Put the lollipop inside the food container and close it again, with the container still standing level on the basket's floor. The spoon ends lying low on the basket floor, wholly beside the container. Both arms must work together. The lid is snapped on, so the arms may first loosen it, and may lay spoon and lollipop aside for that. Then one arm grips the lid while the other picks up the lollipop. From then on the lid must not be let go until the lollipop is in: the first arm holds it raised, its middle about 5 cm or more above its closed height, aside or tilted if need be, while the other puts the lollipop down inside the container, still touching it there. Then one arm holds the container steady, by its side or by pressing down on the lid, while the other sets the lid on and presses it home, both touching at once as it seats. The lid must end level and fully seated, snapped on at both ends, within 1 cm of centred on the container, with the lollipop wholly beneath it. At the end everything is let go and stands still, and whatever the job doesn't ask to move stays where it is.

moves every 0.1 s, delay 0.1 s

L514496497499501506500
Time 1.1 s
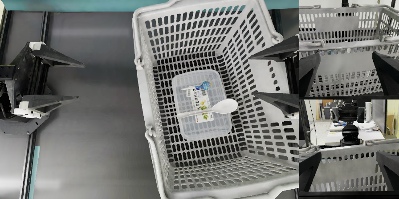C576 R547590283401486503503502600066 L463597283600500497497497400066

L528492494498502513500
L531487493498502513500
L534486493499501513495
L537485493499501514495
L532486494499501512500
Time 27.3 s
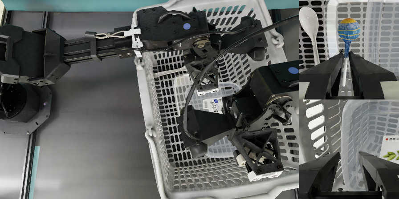C576 R544613247512591460485542590019 L530632298521598502517499401006

R505469489484500500490 L498521483500500506495
R505467488483500499490 L499525485500499505495
R505471491485500500490 L499521491500499504495
R505469491484500500490 L500525495
R506467489483500500490 L500529499
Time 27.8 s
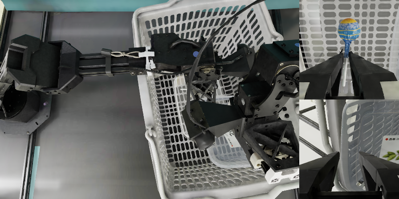C576 R547602243516579441488561579019 L529645292511599502516500401006

R504470492485500500490 L500526500500499500495
R502479496491500502490 L500523501
R500487499496501502490 L501520501
R500492499498500502490 L501517501
R501493499 L501514501500499500495
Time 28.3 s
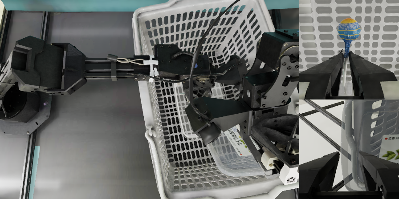C576 R548596241518570431490571570020 L529658292509600502516500401006

R501493499 L501510501
R501493499 L501503501
R500493499498500502490 L502500501
R500495500 L502501501
R500498501 L501503501
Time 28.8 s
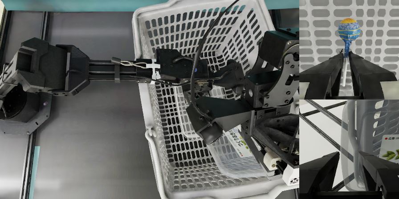C576 R548595240517570431489571569020 L529663292508600502516501401006

R500498501 L501503501
R500498500 L501502501
R500498500 L501501501
R500498500
hold
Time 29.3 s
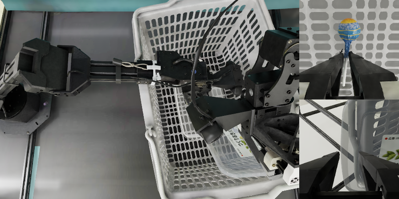C576 R548594240517570430489571569020 L529665292509600502516500401006

R501498500 L500498501
L500498501
L499498501
L500498501
hold
L499498501
L500498501
L500498501
L499498501
L499498501
L499498501
L499498501
L500498501500499499517
L499498501500499500517
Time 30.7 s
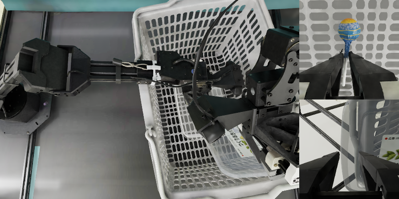C576 R548594240517570430488572569020 L529666292509600502516500401007

L500497501500499500513
L501495501
L502494501
L502495501
L502495501
L502479501500499498500
L502465501
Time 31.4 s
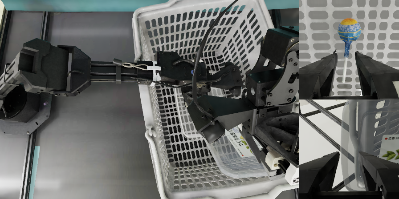C576 R548594240517570430488572569020 L528667292507600502516501401022

L504455501500499496500
R498509504505501502490 L506445501500499494500
R496519508511501504490 L507437501500499493500
R496523509513501504490 L508436501500499492500
R495529512515502503490 L512432501500500489500
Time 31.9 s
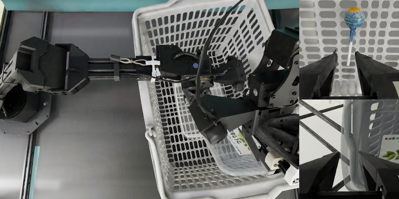C576 R548596241514574434486567573020 L527658294504600503518502402022

R492533517517503503490 L516426498500501486500
R492532519517504503490 L516430495500501486500
R493532519517503504490 L519437500500502483488
R494530515517502505490 L522445514502501480488
R497524509514501504490 L519452521502500482493
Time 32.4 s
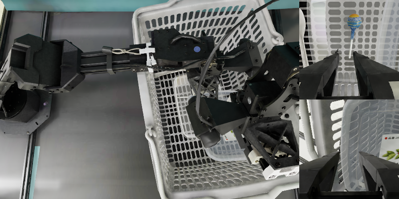C576 R545608247506588452485548586020 L532641295516599503517500401014

R497525509515501504490 L520453528502499481490
R496529512517502504490 L522454530503499479490
R496524509514502504490 L519455526502499481500
R496526510515502504490 L509465517501498488500
R495530513518502505490 L503473508501499493500
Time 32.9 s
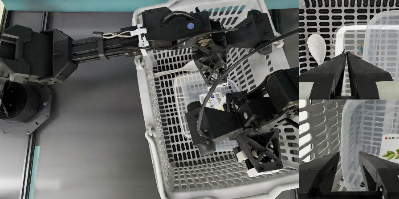C576 R543618251499596472484528595020 L540632304535593506517500401000

R494535514521502506490 L501475503500499495500
R494536515522502507490 L501475502500500495500
R494535514520501506490 L500485502500500498500
R496532512517500504490 L501492502500499500500
R496528510514501503490 L501499502500499502500
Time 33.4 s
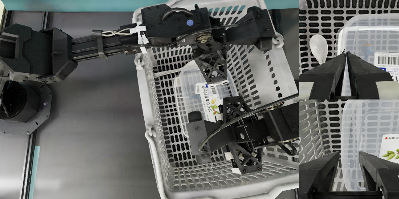C576 R540631257489599499485500599020 L540632305535593506517500401000

R498521507511501502490 L502501503500500502500
R498517504508500501490 L502500502500500502500
R499515502506500501490 L502500502500499501500
R499514502505500501490 L501501503500499501500
R499513503505500501490 L501501503499500501500
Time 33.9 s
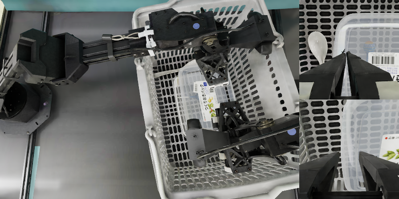C576 R540639259486599509487489598020 L540636305529595505517500401000

R500511503505500500490 L501500502499500502500
R500511503505499500490 L501501502
R499510503505499501490 L501501503500499501500
R499509503505500501490 L502498503
R499506503504500500490 L501495503
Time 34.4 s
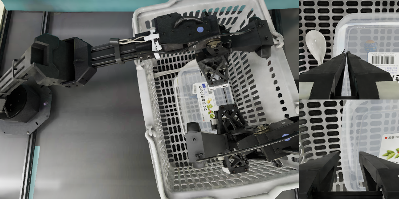C576 R540642259486598513487486598020 L540640305525597505517500401000

R499504502 L501492502
R499503502 L502491502
R499502502 L501493503
R499502502 L501492502
R499502502 L501492502
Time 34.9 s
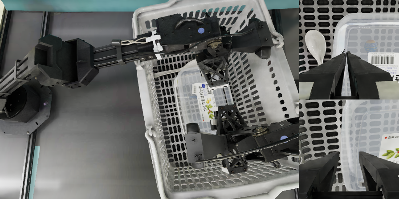C576 R540643259486598514487485598020 L540640305524597505517500401000

R499502501 L502491502
R499502502 L501492502
R499502502 L501491502
R499502502 L501491502
R499502502 L501491502
R499502502 L501490502
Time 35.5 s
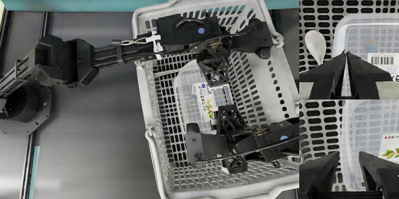C576 R540643259486598514487484598020 L540640305524597505517500401000

R499502502 L501491502
R499508502502499500490 L501497502
R498514502501499499490 L501502502
R498519502500499498490 L501506503
R498520502500498497490 L501501503
R498514503 L501499503500500497500
R498509503 L500503504
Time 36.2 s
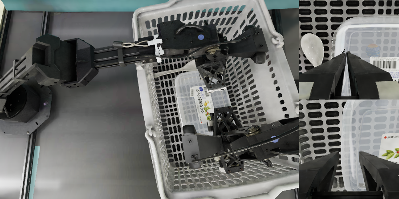C576 R539648258488599512485486598020 L541647305524597505517500401000

R499505503 L500500504
R499504503 L499498503
R495503502 L495497503
R492504501 L491497503
R492503502 L492498503
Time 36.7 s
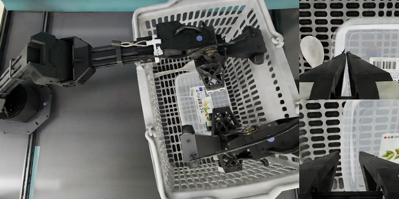C576 R539649259489599512484487598020 L541648305526596505516500401000

R493502502 L495497502
R495501502502501501514 L496496502
R495500502501501501506 L497496502
R495500502 L497496503
R498502502 L498496503
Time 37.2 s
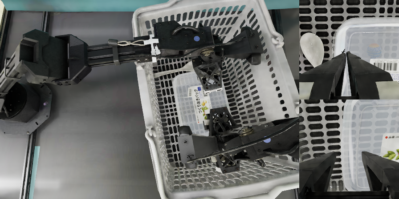C576 R538649259489599512484486598027 L539648305526596505516501401000

R498502502 L498496503
R498502502 L498496502
R498503502 L498496503
R498502501 L498496502
R498502502 L498496503
R497503503501500499500 L496498504
R496504504500500498500 L493499505
R495504505499501497500 L491500506
R495504505499501497500 L490501505
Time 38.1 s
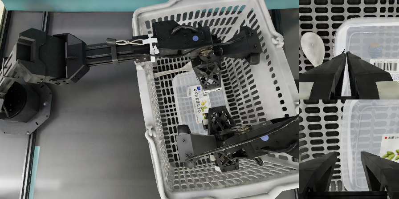C576 R537649259490599511483487598026 L538649306526597505516501401000

R495506504499501496500 L492498504
R495505505499501496500 L492497506
R495507506499501496500 L490499507
R495507507499501496500 L490499508
R497509507 L494502508
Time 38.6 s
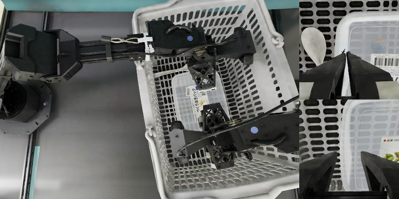C576 R536649260494600507483492598026 L536650306527596505516500401000

R498511506 L498504507
R499512505 L500506507
R499514506 L502508507
R499514505 L501507507
R501513505 L500508508
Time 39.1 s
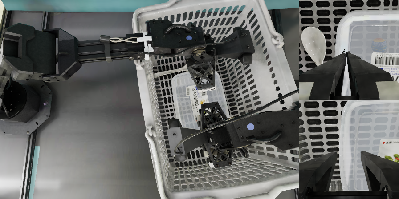C576 R535649260495600506483493598026 L536650306527596504516500401000

R501513505 L499508507
R501513505 L499508507
R501513505 L499507507
R502513505 L498508507
R501513505 L498508507
R501514505 L498507507
R501513505 L498507506
R501513505 L499507507
R502513505 L498507507
R502513505 L498507507
R502513505 L499507507
R501513505 L499507507
R501513505 L498507507
R501494504501500499507 L499489505
R501474502501500499507 L500469503
R504459502500500501512 L496453501500499499514
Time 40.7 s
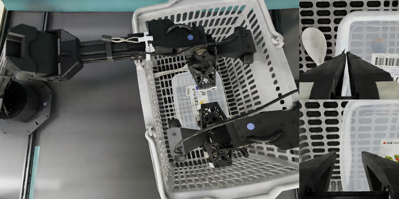C576 R535648260496600506483493598030 L536649306525597504516500401000

R502446500498500505508 L495439499500500496509
R509445501496500510509 L486434498501500495525
R516448502495500514506 L479425498501499493518
R522452504494500517508 L472427497501499494533
R526458505493500517506 L468435497500498495523
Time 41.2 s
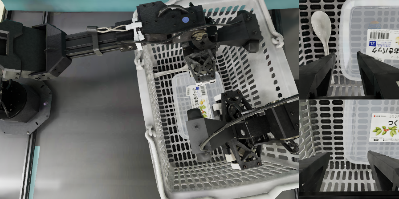C576 R540626260484599500482498598045 L530632306523597504516501401032

R517475504496500510500 L478453498500499496512
R507492503499501504500 L489470499500499496500
R500503503 L496482499500499497500
R499504502 L498484500500499497500
R499504503 L498484500500499497500
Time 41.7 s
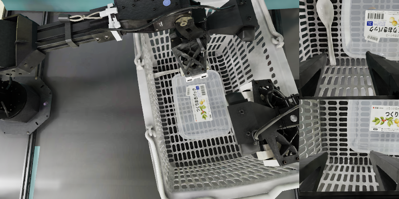C576 R546616261472596494481501598050 L524622305524597504517500401049

R499504503 L499483500500499496500
R499504502 L499483500500499496500
R499504502 L499484501500499496500
R499504502 L499484501500499496500
R499504502 L499482501500499496500
R499504502 L499482500500499496500
R498504502 L499482500500499496500
R499504502 L499483500500499496500
R498504502 L499482500500499496500
R486512504502500503487 L501492499499500497489
R473519504503500507487 L503500500497499499489
R468524505503501508493 L505506500496499499493
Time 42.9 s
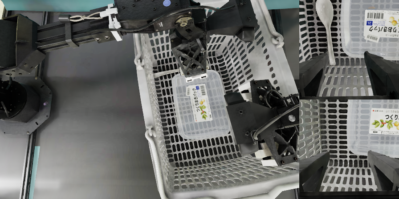C576 R543618261470595494481501598041 L524623304524597504517500401042

R466526506504501509486 L506513501495499500486
R464527506504500509487 L507516503495499500487
R466526506504500508493 L507516504495499501493
R466525506504500509486 L507515505495500501487
R465527506504500509487 L508514505495500500488
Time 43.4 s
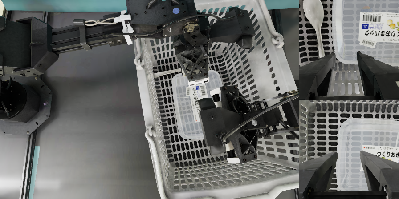C576 R529627262456590497481494598022 L526632303520598497517493402024

R467525505503501509493 L508512504496499500493
R468526506503501509493 L509513504496499500491
R469527505503500508493 L509513504495499500492
R472525505503500507500 L508511504496500500500
R482526503502500504496 L506509506497499499496
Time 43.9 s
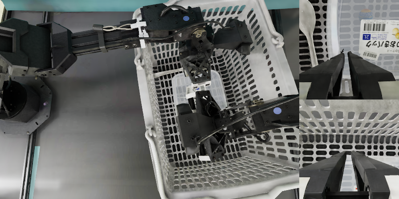C576 R515636263444583500482488598002 L528643303515598490517487402003

R490525502 L505505505
R494522501 L505503505499499497500
R496519501 L502505504
R498514502 L501503504
R499512502 L501501505
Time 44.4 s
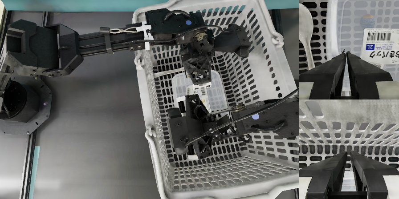C576 R510644263442581500482487597000 L529648303515598488517485403000

R500512502 L500502505
R500511501 L500502504
R500512501 L500502504
R500513501 L500505504
R501513501 L499506504
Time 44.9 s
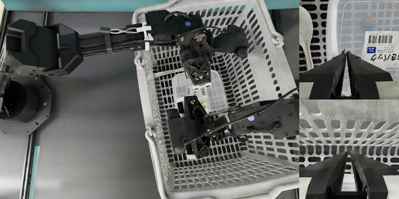C576 R510647263442581500482487597000 L530650303516598487517485403000

R501509501 L499505504
R500506501 L498505503
R501505501 L498506503
R500505501 L498505503
R500504501 L498505503
R500504501 L498506504
R500504501 L499505504
R500504501 L498506503
R501505501 L498505503
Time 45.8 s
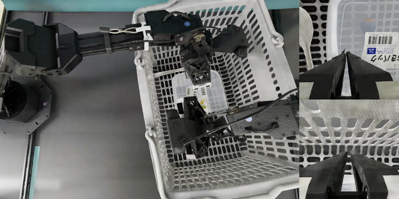C576 R510649263442581500482486597000 L530650303517598487517485403000

R500503501 L498506503
R500502501 L499506503
R500502501 L499506503
L498506503
L498506503
R501502500 L498507503
L498506504
L498506503
L498506503
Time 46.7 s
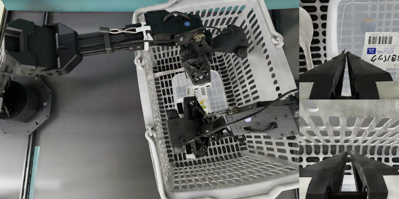C576 R510649264442581501482486597000 L530650303517598487517485403000

L498506504
L498506503
L498505503
L498506503
L498506503
R503500499 L498506503
R506500499 L498506504
R507499500 L499506503
R507497499 L498506503
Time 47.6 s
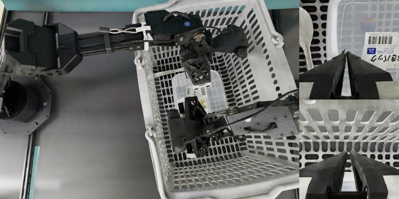C576 R511651264443582501483486598000 L530650303517598487517485403000

R509498499 L498507503
R509498499 L498506503
R509496498 L498505503
R509498497 L497506504
R506498497 L497507503
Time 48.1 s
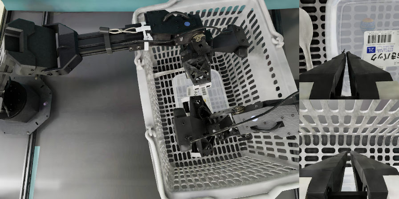C576 R515651265442582501483487598000 L530650303518598487517484403000

R503497497 L497506503
R502497497 L497506503
R502497497 L497506503
R501497497 L497506503
R501497497 L498505503
R501497497 L497505504
R501497497 L497506503
R501498497 L497506503
R501497497 L497506503
R502498497 L497505503
R501497497 L497505504
R501497497 L498505503
R501498497 L497505504
R501497497 L497505503
R501486497 L497506503
R502473497 L497506503
R514474495500501493500 L497505503
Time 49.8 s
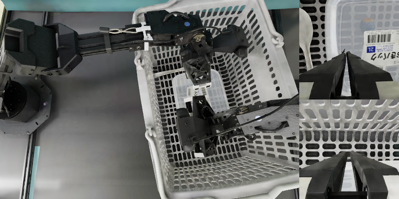C576 R516649265443582502483486598000 L530650303518598487517484403000

R525481494500501487500 L498505503
R534489492500501482500 L497505505
R536492492500502481500 L497505504
R535494492500502482500 L497505503
R531496493500501485500 L497506503
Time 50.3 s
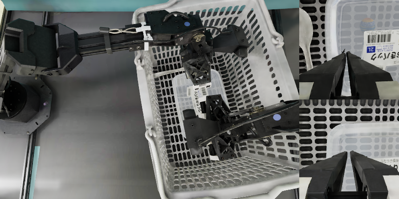C576 R530645263465593504483489598000 L530650303518598487517484403000

R522496495500500489500 L497506503
R511501496499500494500 L497506503
R505506496 L497506503
R502508497 L497505504
R501510498 L497506504
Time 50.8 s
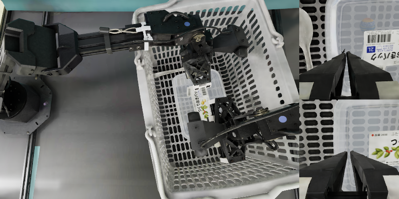C576 R538646262477597504484492598000 L530650303518598487517484403000

R501511499 L497507504
R501511499 L497507504
R501511498 L497508505
R501510498 L497509505
R501511499 L497509505
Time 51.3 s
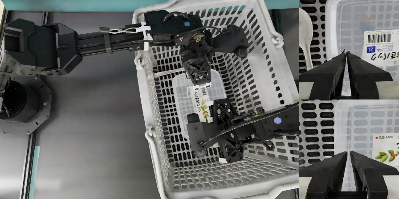C576 R538650262476597504483492598000 L530650303518598487516484403000

R501510499 L497508506
R502509499 L497509506
R503507499501499497500 L496509506
R503508500501499497500 L496509506
R504508500501499497500 L497509506
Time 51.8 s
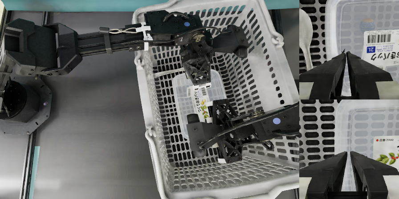C576 R537650262475597503483492598000 L531650303518598487516484403000

R503508500501499497500 L497508506
R504508500501499497500 L497509506
R504508500501499497500 L497508506
R504508500501499497500 L497508506
R504508500501499497500 L497508506
R504508500501499497500 L497508506
R504508500501500497500 L497508506
R504508500501499497500 L497509506
R504508500501499497500 L497509506
R504508500501499497500 L497508506
R504508500501499497500 L497508506
R504508500501499497500 L497509506
R503508499501499497500 L497508506
R504508500501499497500 L497508506
R503484500500500498527 L498484504500500501514
R502459500500500499527 L499461502500500500505
R505440499498500501535 L495442502504499497515
R508429498496499504520 L494426503508499492512
R516431498493499504516 L487417504513499488540
R523432498492498504508 L482411503516499486533
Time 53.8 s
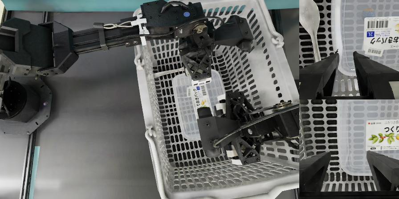C576 R541632262475597501483495598044 L527638304516598493517490402024

R515455499494499503500 L486436502511498489519
R506477500497500502500 L492463501505499493500
R500493499 L497481502502499496500
R497496500 L498484503501499497500
R497496500 L498483502501499496500
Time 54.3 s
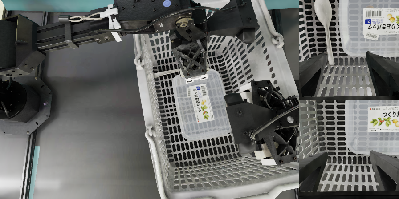C576 R546619261473596495483500598049 L524622304524597504516500401049

R497496500 L499483502501499496500
R497496500 L499484502500499496500
R497496500 L499483501500499496500
R497496500 L499482501500499496500
R497496500 L499483501500499496500
R497496500 L499483501500499496500
R497495500 L499483501500499496500
R497496500 L499483501500499496500
R497497500 L499482501500499496500
R497497500 L499482501500499496500
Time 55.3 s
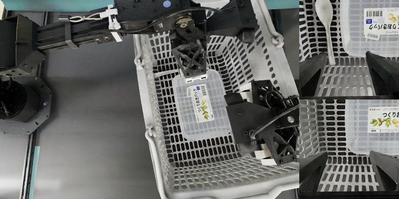C576 R546618261473596495483500598049 L523623304524597504516500401049

R498497500 L499483501500499496500
R498498500 L499482501500499496500
R498498500 L499483501500499496500
R498498500 L499483501500499496500
R498498500 L499482501500499496500
R498498500 L499483501500499496500
R498498500 L499482501500499496500
R498498500 L499482501500499496500
R498498500 L499482501500499496500
L499482501500499496500
L499483501500499496500
L499483501500499496500
L499483501500499496500
L499483501500499496500
L499483501500499496500
L499483501500499496500
L498483501500499496500
L499483501500499496500
L499482501500499496500
L499482500500499496500
L499482501500499496500
L499482501500499496500
L499482501500499496500
L499482501500499496500
L499482501500499496500
L499482501500499496500
L499482501500499496500
L499482501500499496500
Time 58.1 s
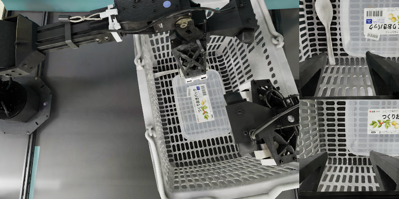C576 R545617261472596495482500598049 L523622304524597504516500401049

L499486501500499497500
L499487502500499497500
L499487502500499497500
L499486501500499497500
L499488501
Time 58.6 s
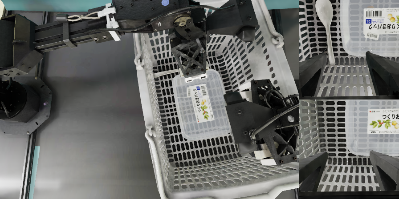C576 R545617261472596495482500598049 L523622304525597504516500401049

L499487502500499497500
L499487501500499497500
L499488502
L500488501500499497500
L499488501
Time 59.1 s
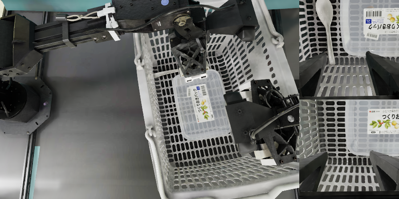C576 R545617261472596495482500598049 L523621304525597504516500401049

L499488501
L499488501
L499489501
L499489501
L500489501
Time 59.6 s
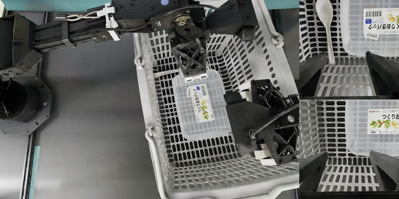C576 R545617261472596495482500598049 L523621304525597504516500401049

L499489501
L499489501
done
